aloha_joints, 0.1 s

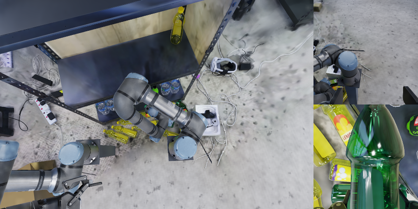R joints -33 -166 -141 34 73 -11, 320 -195 262, 22 -19 -96, 90 -35 27, 65. L joints -190 -45 -105 -70 100 -12, -137 18 1137, 4 -77 -64, -99 -10 6, 87. Camera 3 -151 1677, 26 -1 -97, -4 -100 0
[-3.311, -0.785, -1.829, -1.227, 1.741, -0.218, 0.99, -0.575, -2.889, -2.460, 0.586, 1.280, -0.186, 0.75]

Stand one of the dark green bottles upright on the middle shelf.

[-3.311, -0.785, -1.829, -1.227, 1.741, -0.218, 0.99, -0.876, -2.724, -2.542, 0.673, 1.421, -0.471, 0.29]
